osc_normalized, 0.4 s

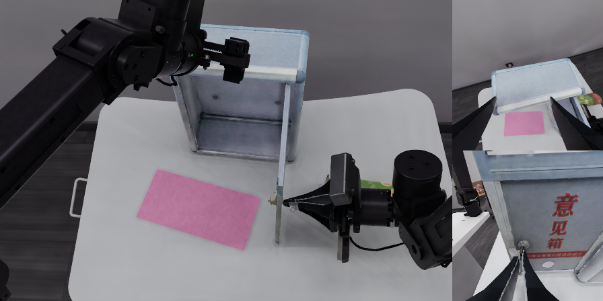R 281 -55 141, 12 98 -15, 99 -13 -4, 4. L 451 75 319, 65 -26 -71, -34 -94 4, 87. Camera -4 -1 845, 48 7 -88, 2 -100 -7

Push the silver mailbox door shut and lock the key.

[0.000, 0.000, 0.000, 0.000, 0.000, 0.000, 1.00, 0.136, -0.075, -0.165, 0.063, 0.012, -0.059, -0.99]
